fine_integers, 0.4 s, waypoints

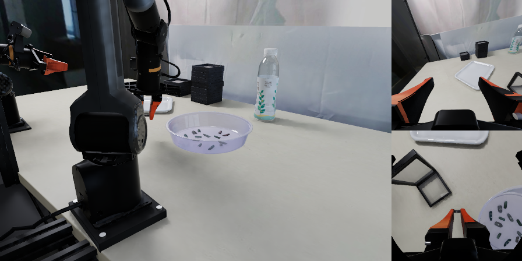R 239 -69 69, 10 29 -95, 80 -59 -9, 18. L 170 294 177, 98 3 -21, -1 -98 -17, 100. Camera -194 -637 289, 69 63 -36, 67 -74 0
23876,-6878,6899,-26019,-13005,-3196,1764,17009,29365,17659,-23389,1740,-18860,9980

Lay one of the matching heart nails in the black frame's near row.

19459,1273,6928,-20617,-19303,-4374,1400,17010,29362,17663,-23388,1740,-18863,9980
